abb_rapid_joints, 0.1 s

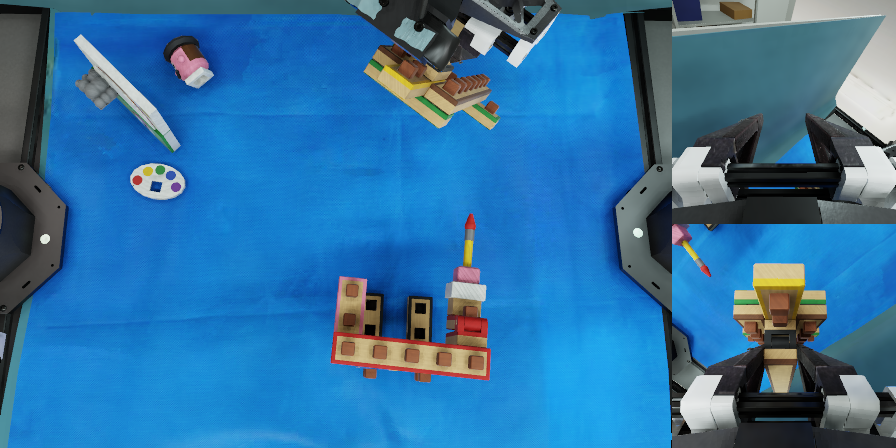R joints -22 8 -19 5 99 -71, 134 -92 274, -7 6 -100, 64 77 0, 31. L joints 27 -5 0 -139 -23 123, 283 28 419, 66 -73 -20, -68 -69 25, 47. Camera -163 15 770, 23 -1 -97, 0 -100 1
T_ROB_R: MoveAbsJ [-21.7,7.6,-18.7,5.1,99.0,-71.1], vmax, fine, tool0;
T_ROB_R: g_MoveTo 30.6;
T_ROB_L: MoveAbsJ [26.8,-4.5,-0.3,-138.8,-23.1,123.3], vmax, fine, tool0;
T_ROB_L: g_MoveTo 47.3;

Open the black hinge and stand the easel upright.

T_ROB_R: MoveAbsJ [-17.0,11.5,-24.6,5.9,100.7,-70.7], vmax, fine, tool0;
T_ROB_R: g_MoveTo 0.0;
T_ROB_L: g_MoveTo 47.8;
